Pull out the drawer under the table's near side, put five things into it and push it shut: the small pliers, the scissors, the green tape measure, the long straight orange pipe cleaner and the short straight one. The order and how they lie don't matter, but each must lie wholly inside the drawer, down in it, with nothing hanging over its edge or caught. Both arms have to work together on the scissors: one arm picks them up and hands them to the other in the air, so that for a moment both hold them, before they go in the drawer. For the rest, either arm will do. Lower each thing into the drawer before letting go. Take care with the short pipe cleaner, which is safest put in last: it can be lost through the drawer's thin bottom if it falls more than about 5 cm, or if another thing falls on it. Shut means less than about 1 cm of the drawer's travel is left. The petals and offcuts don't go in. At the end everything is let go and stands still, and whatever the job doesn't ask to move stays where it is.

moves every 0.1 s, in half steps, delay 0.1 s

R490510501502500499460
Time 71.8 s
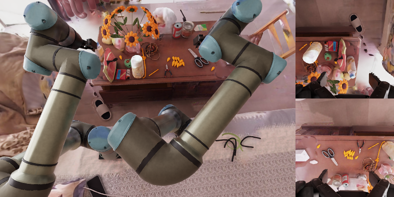C563 R566642393497589546400499496088 L423641387498588547400500497087

R479520500502500499460
R450546500504502499460
R431564498506504498460
R404590497509504495460
R392600496510504494460
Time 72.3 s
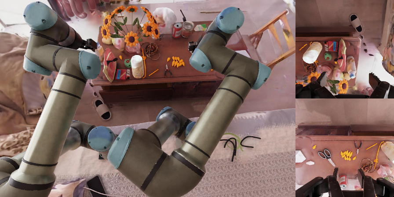C563 R555654393500587549400501497029 L423641387498588547400500497087

R382608497510504494472
R382608497509504495488
R382608497509504495500
R384610498510504497500
R382610497512504495500
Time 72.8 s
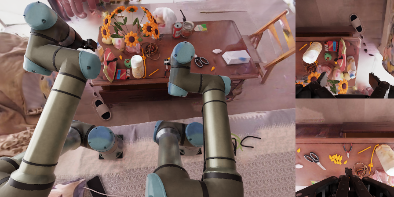C563 R528678392505582556400506501001 L423641387498588547400500497087

R382608497510504494500
R382608497509506495500
R384610498509506495500
R385610497509506495500
R384610495510504494500
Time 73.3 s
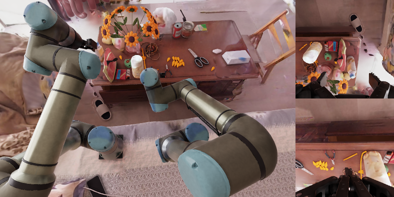C563 R502703392511577562401510505001 L423641387498588547400500497087

R382610497510504494500
R382610499510504494500
R385612505509504495500
R387612508510504497500
R398612518510504497500
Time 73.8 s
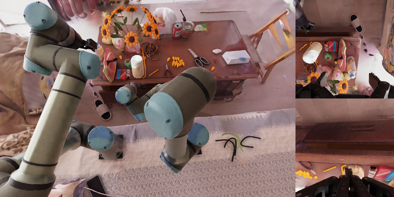C563 R475728392516572568401513510001 L423641387498588547400500497087

R406608521510504494500
R421602530509504495500
R428598532509504495500
R440592540507504496500
R444590542507504496500
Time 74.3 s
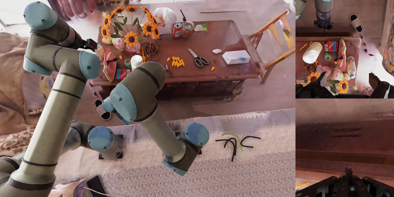C563 R457751399521566572402516514001 L423641387498588547400500497087

R460566533506502498500
R474548522
R491520511
R495508507
hold
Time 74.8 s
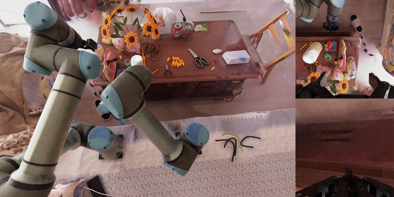C563 R452761403522564574403517515001 L423641387498588547400500497087

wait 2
R501502507
R502502514503500500500
R504508530
R508510543504500499500
R507514549504500499500
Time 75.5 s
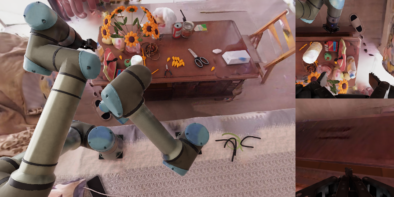C563 R452762408522562575403517515001 L423641387498588547400500497087

R506514545
R504520530
R503522519
R501524507
R501520504
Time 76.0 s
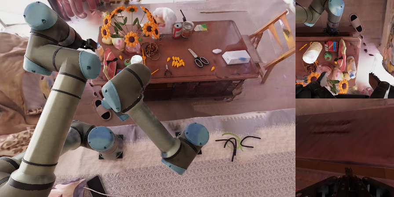C563 R453765415523561576403517515001 L423641387498588547400500497087

R502516496497500500500
R501510489493500501500
R501510473484498503500
R499510464478496505500
R501514445468494506500
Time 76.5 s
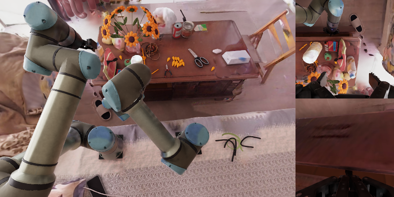C563 R453768411521567571402516513001 L423641387498588547400500497087

R503516432463494505500
R505512415457494508500
R505512410455494509500
R504510402452492511500
R503510401451492513500
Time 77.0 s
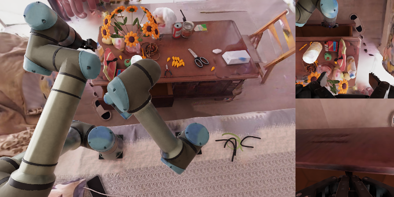C563 R454771393513588546401513503001 L423641387498588547400500497087

R503508398451494513500
R503506398453496513500
R503506401459498511500
R503506404464498510500
R503504419471498506500
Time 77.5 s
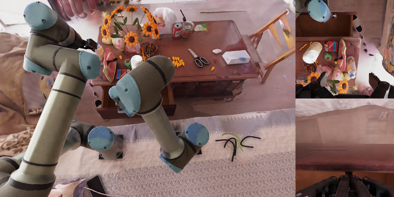C563 R454773373504599516400504497001 L423641387498588547400500497087

R505504431475498505500
R502502456484498503500
R501502467488500502500
R501500486
R502500493
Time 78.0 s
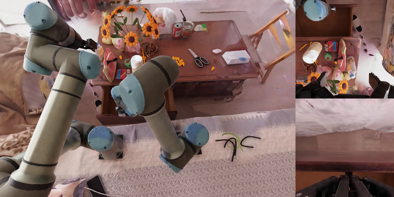C563 R455773361500600501400500496001 L423641387498588547400500497087

hold
hold
hold
R504488505498498501540 L504510507500502500487
R505476509498496501540 L508518516499504498487
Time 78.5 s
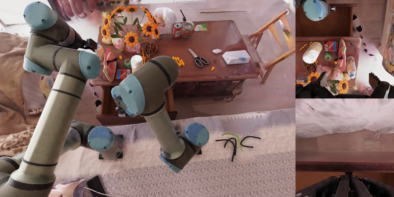C563 R455773360500600500400500496002 L423641387498588547400500497087

R519444523500490500540 L521546537497510497488
R530422532502488499540 L526564553497512497500
R556398552500488500534 L539592574496518495500
R573394562500492500521 L543600586495520497500
R595400569500496500509 L549612592493524495500
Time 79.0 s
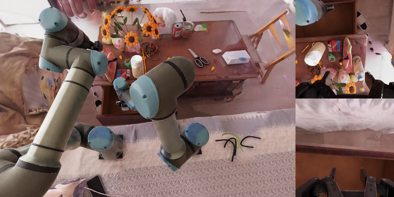C563 R464755369500600500401500488063 L430656400506589545400503508074

R605412569 L547610591493522495500
R613424572 L547612591495522494500
R614428577 L547612594495522494500
R613438585 L547614594495524494500
R612444594 L546612592493522495500
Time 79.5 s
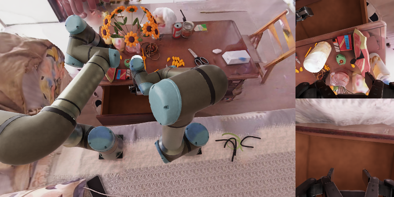C563 R489738386500600500401500487064 L441682422518591539404508526074

R607460603500502500500 L547608594495522494500
R607468609 L547608594495522494500
R603480614 L547610591495522494500
R602486616 L545608585496520495500
R600494617 L538598573495514497500
